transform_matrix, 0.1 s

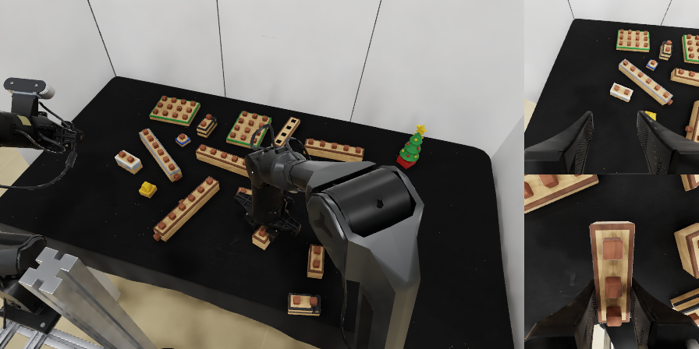R 239 -76 72, 0 1 -100, -26 -97 -1, 31. L 233 353 225, 66 12 -74, 18 -98 0, 48. Camera -133 -193 736, 60 20 -77, 32 -95 0
right matrix: 0.967 -0.256 0.002 0.239 -0.256 -0.967 0.007 -0.076 0.000 -0.008 -1.000 0.072; gripper: 0.031
left matrix: 0.732 0.185 0.656 0.233 0.136 -0.983 0.125 0.353 0.667 -0.002 -0.745 0.225; gripper: 0.048

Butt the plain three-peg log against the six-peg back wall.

right matrix: 0.999 -0.040 0.004 0.249 -0.040 -0.999 0.002 -0.057 0.004 -0.002 -1.000 0.079; gripper: 0.000
left matrix: 0.733 0.186 0.654 0.233 0.138 -0.983 0.125 0.353 0.666 -0.001 -0.746 0.225
